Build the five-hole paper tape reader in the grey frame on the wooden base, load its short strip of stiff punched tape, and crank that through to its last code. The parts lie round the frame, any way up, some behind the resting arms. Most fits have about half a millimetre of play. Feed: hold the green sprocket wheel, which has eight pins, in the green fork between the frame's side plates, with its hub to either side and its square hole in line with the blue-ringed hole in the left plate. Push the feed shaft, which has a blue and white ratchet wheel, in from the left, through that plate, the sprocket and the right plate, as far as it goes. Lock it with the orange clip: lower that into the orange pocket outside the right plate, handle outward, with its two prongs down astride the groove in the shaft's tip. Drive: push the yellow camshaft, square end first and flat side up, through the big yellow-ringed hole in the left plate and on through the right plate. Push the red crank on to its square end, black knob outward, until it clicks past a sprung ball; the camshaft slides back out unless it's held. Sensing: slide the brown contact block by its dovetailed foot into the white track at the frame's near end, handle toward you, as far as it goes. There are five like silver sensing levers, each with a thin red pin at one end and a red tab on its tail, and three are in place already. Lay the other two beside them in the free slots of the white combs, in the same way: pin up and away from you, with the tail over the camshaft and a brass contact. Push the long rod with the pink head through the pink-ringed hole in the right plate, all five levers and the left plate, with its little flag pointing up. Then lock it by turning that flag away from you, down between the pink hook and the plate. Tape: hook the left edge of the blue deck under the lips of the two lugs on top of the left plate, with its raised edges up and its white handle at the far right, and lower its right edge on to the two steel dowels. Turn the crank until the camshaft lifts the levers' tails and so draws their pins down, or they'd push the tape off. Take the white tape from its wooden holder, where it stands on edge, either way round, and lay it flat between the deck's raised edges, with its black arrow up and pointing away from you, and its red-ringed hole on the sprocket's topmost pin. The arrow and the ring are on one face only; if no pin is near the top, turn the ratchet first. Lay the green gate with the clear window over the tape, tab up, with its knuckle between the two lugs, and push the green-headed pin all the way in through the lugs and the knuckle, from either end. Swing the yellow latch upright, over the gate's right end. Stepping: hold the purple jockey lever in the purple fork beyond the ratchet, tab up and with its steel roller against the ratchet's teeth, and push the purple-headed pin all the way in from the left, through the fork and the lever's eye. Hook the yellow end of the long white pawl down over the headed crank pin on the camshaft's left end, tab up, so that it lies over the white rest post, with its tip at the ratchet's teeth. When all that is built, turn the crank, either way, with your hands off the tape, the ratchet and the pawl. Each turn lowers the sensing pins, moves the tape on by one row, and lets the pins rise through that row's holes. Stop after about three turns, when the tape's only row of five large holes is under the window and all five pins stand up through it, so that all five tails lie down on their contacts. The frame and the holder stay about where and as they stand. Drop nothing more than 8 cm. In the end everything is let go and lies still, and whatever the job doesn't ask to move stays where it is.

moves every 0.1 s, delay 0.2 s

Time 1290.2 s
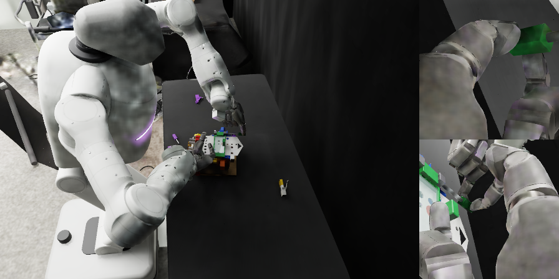C546 R498713454508501600470405503049e461654342 L538732480531575442497562578010e476624524

L500500500
L500500500
hold
hold
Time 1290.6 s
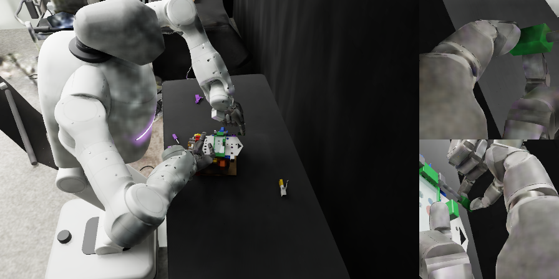C546 R498713454508501600470405503049e461654342 L537731480531575442497562578010e476623524

hold
hold
hold
L500500501
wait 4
L499500500
L498500500
L497500500
L497500500
L498500501
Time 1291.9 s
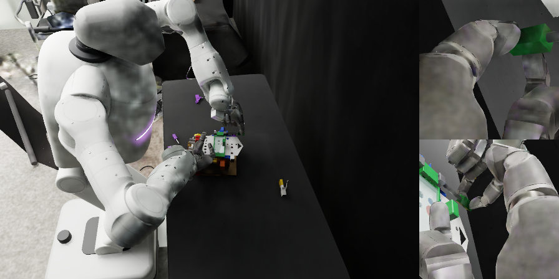C546 R498713454508501600470405503049e461654342 L536731480530575441497562578010e476623524

L498499501500500501493e501494494
L498499500e501493493
L499499499
L500500500
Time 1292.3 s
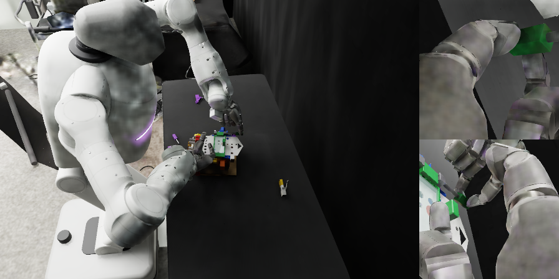C546 R498713454508501600470405503049e461654342 L535731481530575441497562578010e476622524

L500500500
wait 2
L500500500
L499500500
L498500500
L498499500
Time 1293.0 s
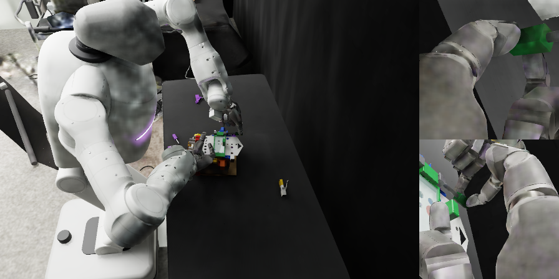C546 R498713454508501600470405503049e461654342 L534732481530575441497562578010e476621523

L498500500
L499500500
Le501496495
Le501496495
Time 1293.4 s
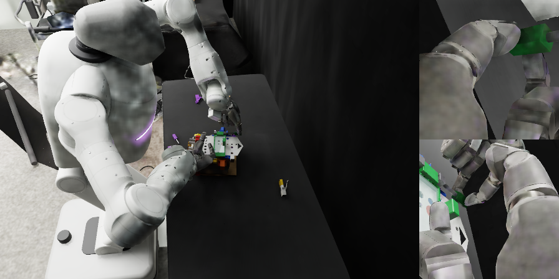C546 R498713454508501600470405503049e461654342 L533732481530575441497562578010e476621523

hold
hold
hold
L499500500
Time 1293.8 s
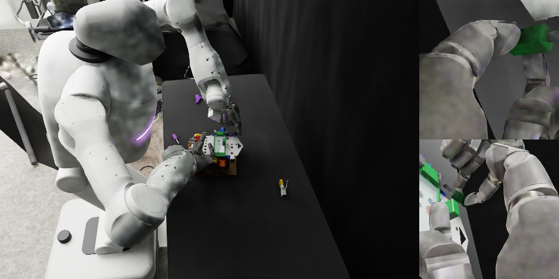C546 R498713454508501600470405503049e461654342 L533732481530575441497562578010e476620522

hold
L499500500
L498500500
L497500500
L497500501
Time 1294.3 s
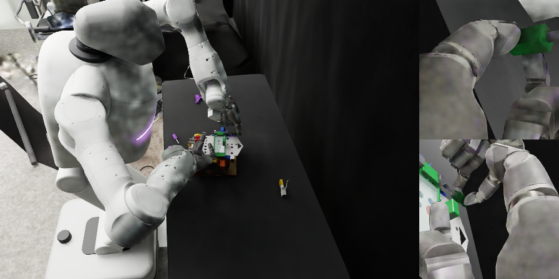C546 R498713454508501600470405503049e461654342 L533732481530575441497562578010e476620522

L498500501500500501493e501495495
L498500500e501495494
L497499499
L498499500
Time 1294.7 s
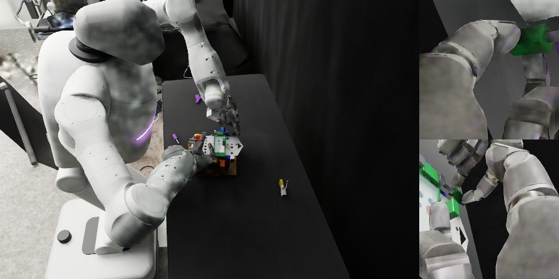C546 R498713454508501600470405503049e461654342 L532732481529576441497562578010e476619522

L498500501
L497500501
L498500500
L499500500500499499493
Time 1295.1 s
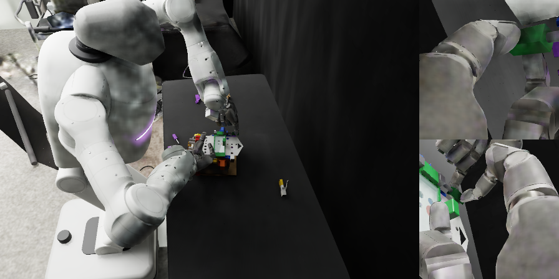C546 R498713454508501600470405503049e461654342 L530732481529576441497562578010e476618522

L497500500
L498501500
L498501500e501496495
L497500500e501495494
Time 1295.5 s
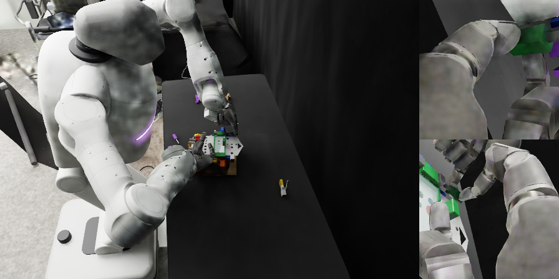C546 R498713454508501600470405503049e461654342 L530731481530575442497562578010e476618522

L500500500
L500500500
hold
hold
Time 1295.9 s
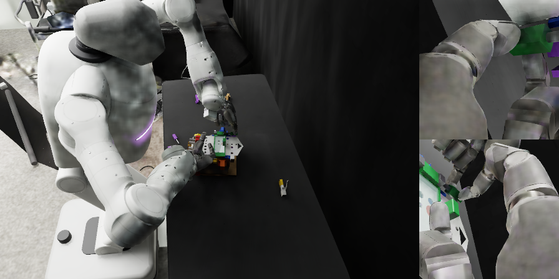C546 R498713454508501600470405503049e461654342 L529731481530575442497562578010e476617521

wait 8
L499500501
L498500501
L498500500
L498500500
L498500500
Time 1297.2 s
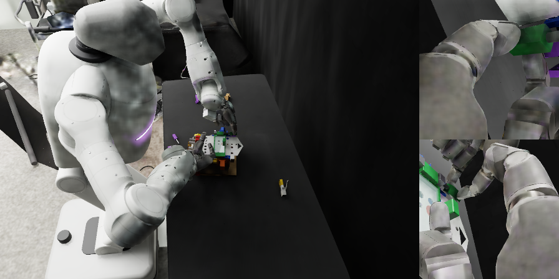C546 R498713454508501600470405503049e461654342 L528732481530575441497562578010e476617521

L498500501
L497500501
L497500500e501496495
L498500500e501496494
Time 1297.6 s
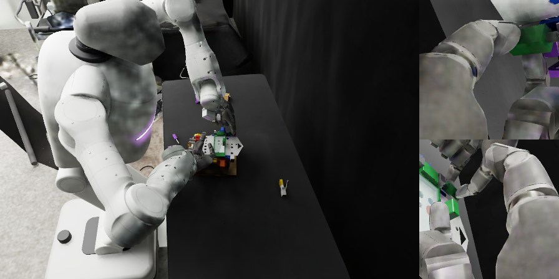C546 R498713454508501600470405503049e461654342 L527732481530575441497562578010e476617522

L498500500
L498500500
L500500500
hold
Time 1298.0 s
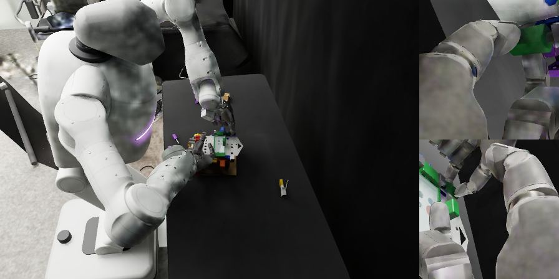C546 R498713454508501600470405503049e461654342 L527731481530575442497562578010e476616521

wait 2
L499500500
L498500500
L498500500
L500500500
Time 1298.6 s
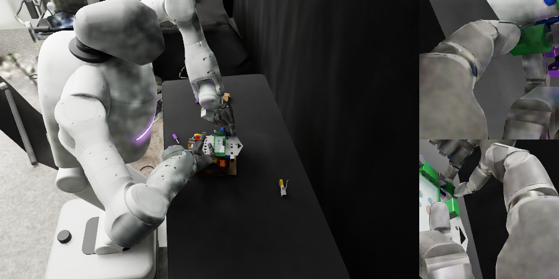C546 R498713454508501600470405503049e461654342 L527731481530575442497562578010e476616521

hold
hold
hold
L499500500500500500515
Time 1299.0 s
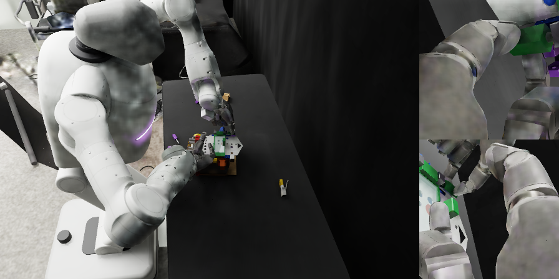C546 R498713454508501600470405503049e461654342 L526732481530576442496562578010e476616521

L498499500500500500515
L497499500500500500510
hold
L503500500499503502500
L506501500497507504500
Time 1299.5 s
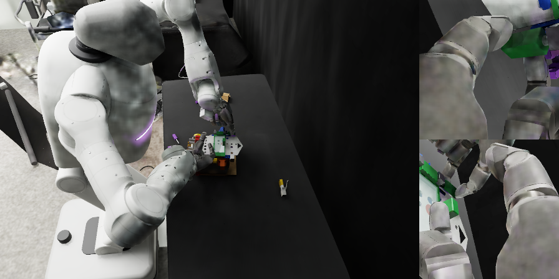C546 R498713454508501600470405503049e461654342 L525731481530575441497562578019e476616521

L507501500497507505500
L504500500499503503500
L504500500500504502500
L505501500499506503500
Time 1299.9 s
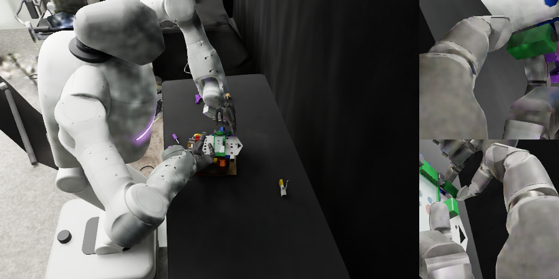C546 R498713454508501600470405503049e461654342 L527732481520575437498565576019e476615519

L505501500498505503500
L504501500498504503500
L503501500499504503500
L503501500499503502500
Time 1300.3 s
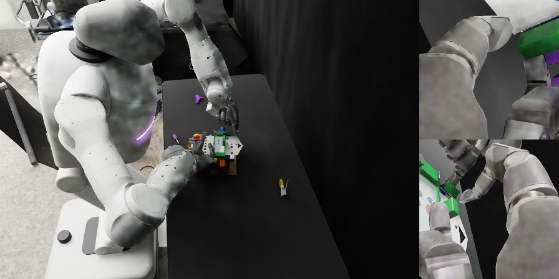C546 R498713454508501600470405503049e461654342 L529732480512574433501567574019e476616519

L503501500499503501500e500505505
L503501500499504502500e500506504
L504501501499504503500
L504501501499504503500
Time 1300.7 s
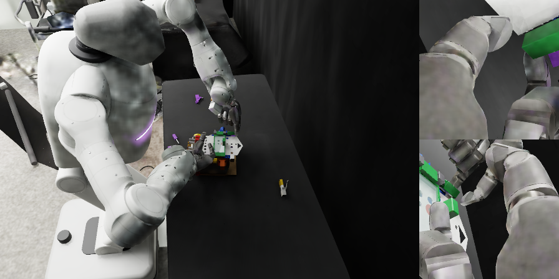C546 R498713454508501600470405503049e461654342 L530732480506573432502568573019e476617519

L503502500499504502500
L503502500499504502500
L503501500499504503500
L503501501500502501479
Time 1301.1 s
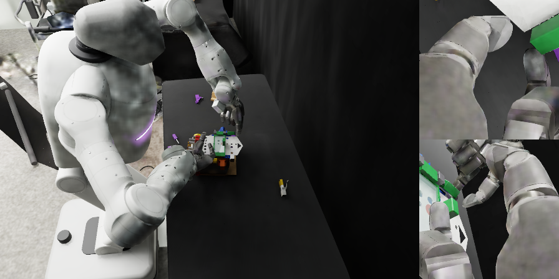C546 R498713454508501600470405503049e461654342 L532733480498571430504570571019e477619518

L502502500500500500479
L501502500
hold
hold
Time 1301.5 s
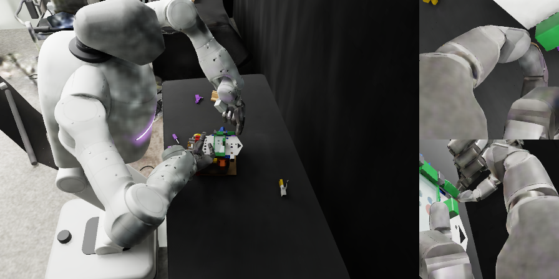C546 R498713454508501600470405503049e461654342 L533733480496571429504571571000e477620518

hold
L500500501
L499500501
L498500500
L498500500
L499499501
L499499501
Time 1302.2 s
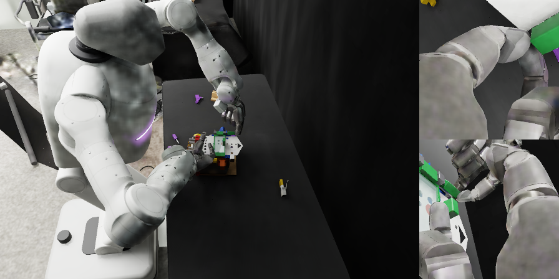C546 R498713454508501600470405503049e461654342 L532733480496571429503571570000e477620518

L498500501
L498500501
L498500501
hold
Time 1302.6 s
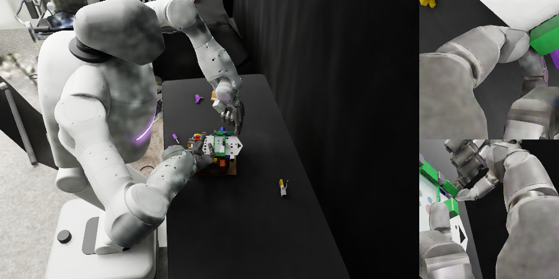C546 R498713454508501600470405503049e461654342 L531733480496570429504571570000e477620518

L499500501
L498500501
L498500501
L498500501
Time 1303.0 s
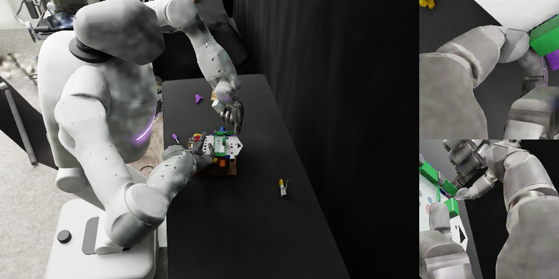C546 R498713454508501600470405503049e461654342 L530733480496570429504571570000e477619518

L498500501
L497500501
L497500501
L500500500
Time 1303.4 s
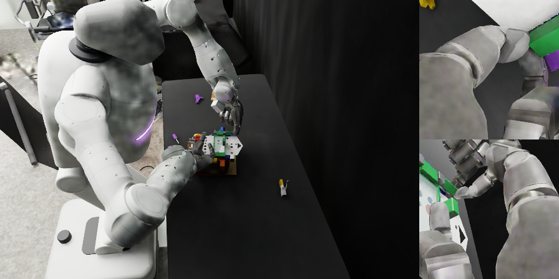C546 R498713454508501600470405503049e461654342 L530733480497571429504571570000e477619519

hold
hold
hold
hold
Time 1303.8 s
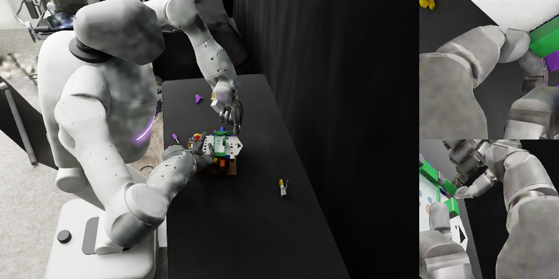C546 R498713454508501600470405503049e460654341 L530733480496571429504571571000e477618519

R503498496500500503500 L499498505501501499539
R507497491499501505500 L500496510502501498539
R510496490499502505500 L502495512503501498523
R509496490500502505500 L501495512503502498500
R509497489500502505500 L501495512502502498500
R509497489499502505500 L502495512502502498500
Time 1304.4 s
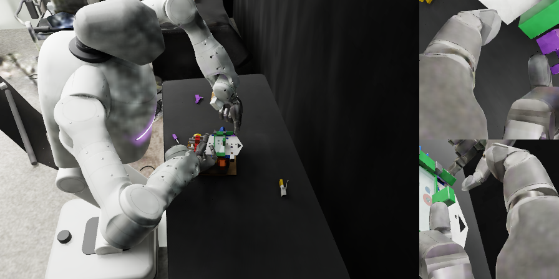C546 R501712450510503599478402505049e458652339 L529732484496573432507568573036e476616520

R508497492499501504500 L502495510502502498500
R507498492500501504460 L498498510503502497500
R506499492500502505460 L495501511504503497500
R507499492500502506479 L495502511505503497500
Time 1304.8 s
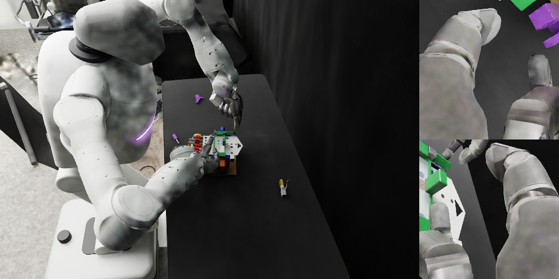C546 R504711446512504599486401506023e456650338 L529730489497576435511565575036e475614521

R507499491500502506493 L494502511505503496500
R506499491500502505500 L494502511504503497500
R506499492500502505500 L495502512504503497500
R504500496500501503500 L497501507502502498500
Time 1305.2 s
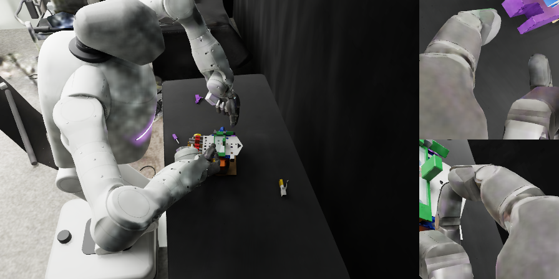C546 R507711442514506599494400506000e455649337 L526732494497580440517559579036e475612521

R503501496501501503500 L497501507502502498500
R503503495501502505500 L495502510504503497500
R504503494500502506500 L494502511504504497500
R504503494500502506500 L495502511504504497500
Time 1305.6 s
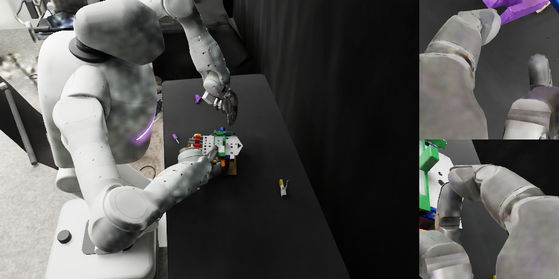C546 R509712440516506598501400506000e454649336 L524733498498583444521555581036e474611522

R505503494501503505500 L495502512504503497500
R504503494501502505500 L494502512504503497500
R502502497500501504500 L497501507503502498500
R502503498500502504500 L497501506502503498500
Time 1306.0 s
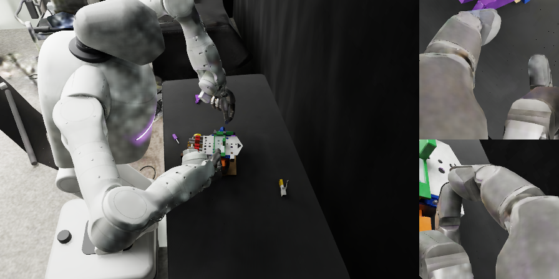C546 R510713437519507598510401505000e454648336 L521734503498586450528549583036e474610522

R501506497501502505500 L495501510503504497500
R501507496501502505500 L494502512504504497500
R501507497501502505500 L494502511504504498500
R501507497501502505500 L494502511504504498500
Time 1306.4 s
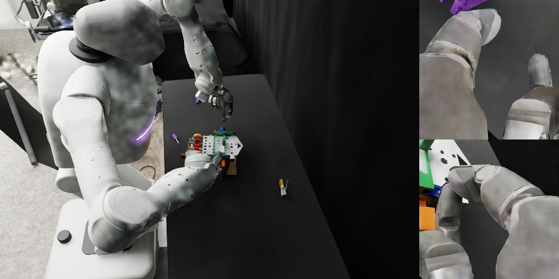C546 R511715436522507597517401503000e454649336 L518735507499589454533544583036e474610522

R502507497501503505500 L495502511504504497500
R501504498500502504500 L497501507502503498500
R499506499500501504500 L496501507502503498500
R499510499501502504500 L494502510503504498500
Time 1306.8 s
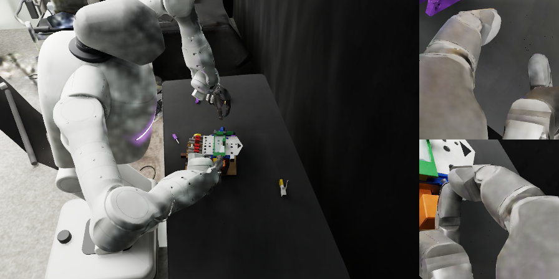C546 R512718434524507597523403502000e455649337 L516736511499591458538539584036e474610523

R499511500502503505500 L494503511504504498500
R499511500501503505500 L494503511504504498500
R499511499501502505500 L494503511503505498500e499502506
R499511499501502505500 L494502511503505497500e499502506
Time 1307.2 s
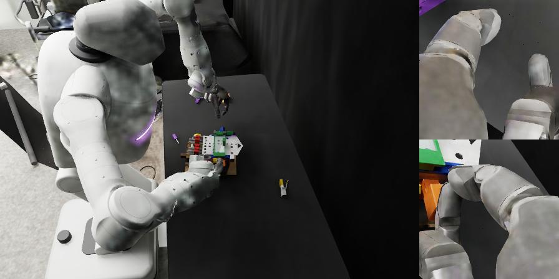C546 R511722434527508596530405499000e456650337 L514737515500593463543534584036e474610523

R499507500501502503500 L496501507502502498500
R498508502501502503500 L496502506502503499500
R497512503501502504500 L494503510503504498500
R496513504501502504500 L494503511503504498500
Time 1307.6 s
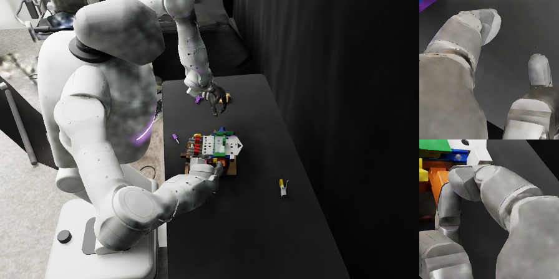C546 R511726434530508595536407497000e457652339 L511738520500594467549528582036e474611524

R496513504501502503500 L494502510503505498500
R497513503502503503500 L494502510503505498500
R497513503502503504500 L494503511503505499500
R497509503501501503500 L495502508502503499500
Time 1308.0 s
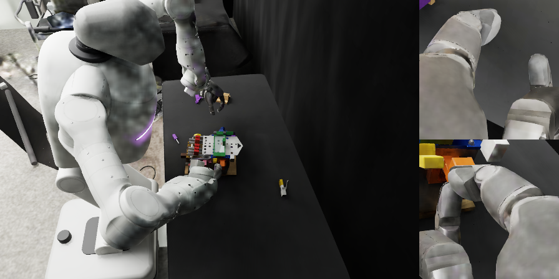C546 R509732435534508594541409493000e459654340 L508739525501596472556523580036e474612525

R498506504500501502500 L495502507502503498500
R498506505 L494503510503505498500
R498506505501501501500 L493503511503505499500
R498506505 L493502511503505499500
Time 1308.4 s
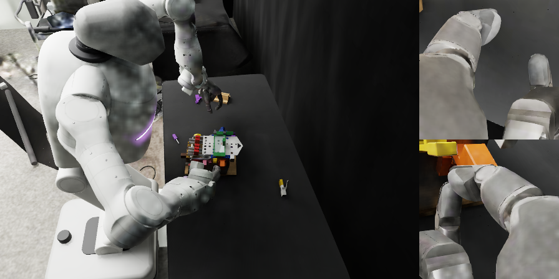C546 R508736437535509593544411492000e460656342 L506741529502597476561519577036e474613525

R498506505500501502500 L494503511503505498500
R498505505 L494503511502505498500
R499503503 L495502507501504499500
L496502507502504499500
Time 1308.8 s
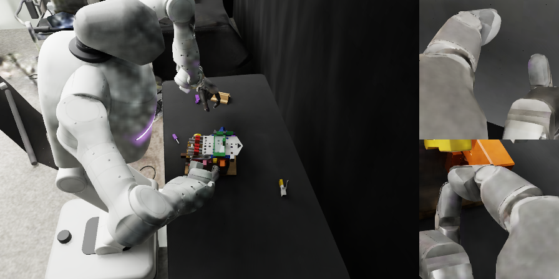C546 R507738439536509593546412490000e461658343 L503742534502598480566514573036e474615526

L494502510503505499500
L493502511502505499500
L494503510502505499500
L494503511503506499500e502506497
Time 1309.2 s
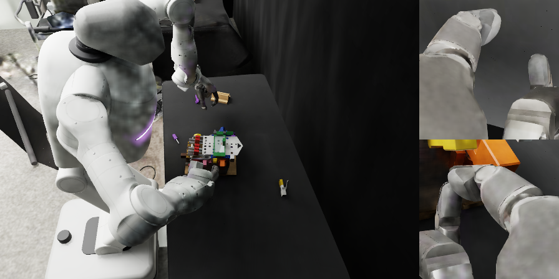C546 R507738439536509593546412490000e462658344 L500743538502598483571511569036e474617527

L493503511502506499500e502506498
L496502507501503499500
L496502507502503499500
L495502510502505499500
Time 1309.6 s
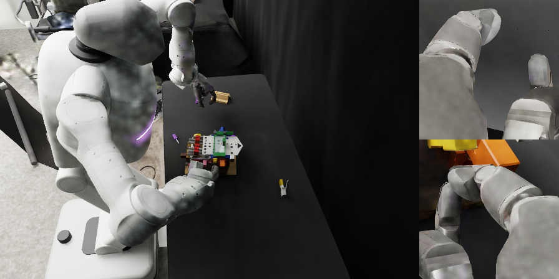C546 R507738439536509593546412490000e462658344 L497744542502599486576508565036e474619527

L493503511502506500500
L493503511502506499500
L494503510502506499500
L493503511502505500500
